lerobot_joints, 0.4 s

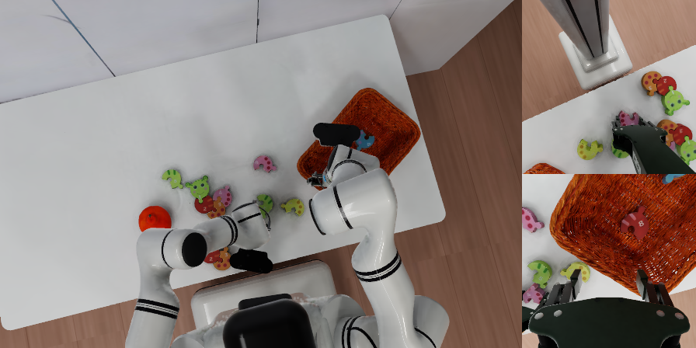R joints 117 85 -62 95 44 26 164, 307 -217 138, 1 0 -100, -31 -95 0, 61. L joints -99 -117 6 -58 -109 40 301, 250 -15 14, 0 0 -100, 41 91 0, 50. Camera 198 -24 1417, 13 -3 -99, -22 -97 0
{"right_j1.pos": 117.4, "right_j2.pos": 85.0, "right_j3.pos": -62.5, "right_j4.pos": 94.7, "right_j5.pos": 43.8, "right_j6.pos": 26.2, "right_j7.pos": 163.9, "right_grip.pos": 97, "left_j1.pos": -98.9, "left_j2.pos": -116.9, "left_j3.pos": 5.9, "left_j4.pos": -58.5, "left_j5.pos": -109.0, "left_j6.pos": 40.4, "left_j7.pos": 301.0, "left_grip.pos": 79}

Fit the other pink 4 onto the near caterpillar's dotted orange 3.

{"right_j1.pos": 117.4, "right_j2.pos": 85.0, "right_j3.pos": -62.5, "right_j4.pos": 94.7, "right_j5.pos": 43.8, "right_j6.pos": 26.2, "right_j7.pos": 163.9, "right_grip.pos": 99, "left_j1.pos": -102.5, "left_j2.pos": -109.6, "left_j3.pos": 6.2, "left_j4.pos": -70.7, "left_j5.pos": -107.3, "left_j6.pos": 38.6, "left_j7.pos": 297.1, "left_grip.pos": 61}
